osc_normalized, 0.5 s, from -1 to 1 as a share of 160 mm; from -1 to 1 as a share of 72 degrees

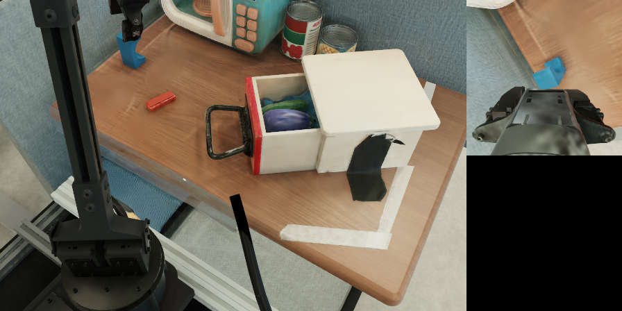R 303 279 94, 6 35 -94, -45 -83 -33, 48. Camera -75 -203 504, 50 35 -79, 58 -82 0

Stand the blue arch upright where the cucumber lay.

[-0.006, 0.014, -0.095, -0.318, -0.345, 0.260, -1.00]
